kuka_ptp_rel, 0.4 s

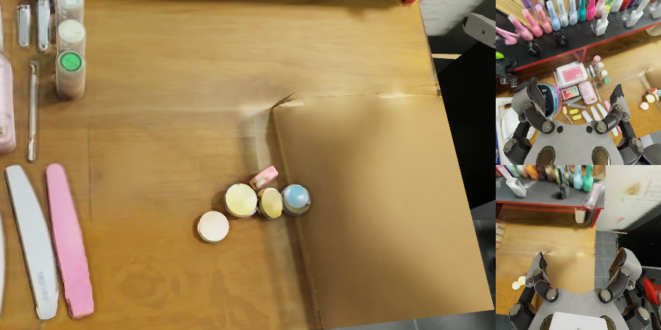R joints -68 -49 84 -134 -57 26 81, 459 -252 252, 80 9 -59, 13 -99 2, 121. L joints 79 -53 -112 -125 36 -6 -77, 455 345 274, 78 -22 -59, -28 -96 -1, 121. Camera 137 204 704, 30 -29 -91, -8 -96 28

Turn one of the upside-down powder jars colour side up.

R: PTP_REL {A1 -0.36, A2 2.36, A3 0.26, A4 0.05, A5 2.58, A6 1.15, A7 -1.70}
L: PTP_REL {A1 1.01, A2 3.27, A3 5.28, A4 -3.55, A5 0.23, A6 3.44, A7 -0.43}
L: GRIP(67.5)
